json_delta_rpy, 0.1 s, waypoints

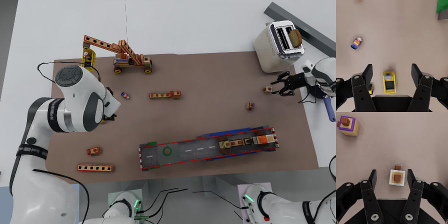R 641 -514 70, 4 49 -87, 100 -8 0, 57. L 517 379 226, 0 0 -100, -100 -7 0, 68. Camera 324 140 934, 23 -2 -97, -5 -100 1

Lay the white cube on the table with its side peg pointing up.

{"right": {"position": {"x": 0.6, "y": 1.6, "z": -1.8}, "rotation": {"roll": 0.2, "pitch": -0.2, "yaw": -0.1}}, "left": {"position": {"x": -0.1, "y": -0.1, "z": 0.6}, "rotation": {"roll": 0.1, "pitch": 0.2, "yaw": 0.5}}}
